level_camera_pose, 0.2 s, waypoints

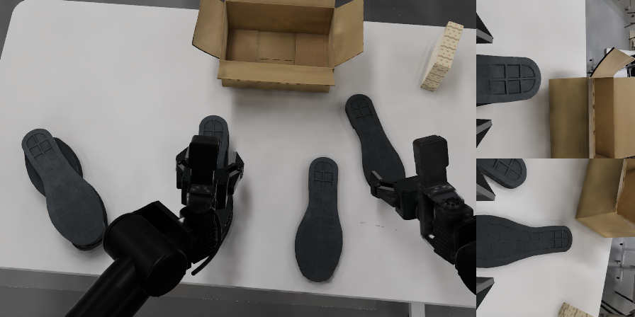R 289 1021 367, -18 71 68, 97 0 25, 79. L -49 1022 400, 8 57 82, 99 1 -11, 78. Camera 1094, 0 93 36, 100 0 0
R572755342482571568597500525079 L488755350508557582599501489078

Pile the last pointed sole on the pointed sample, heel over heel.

R572755342482571568597500525080 L488755350509557582599501488079
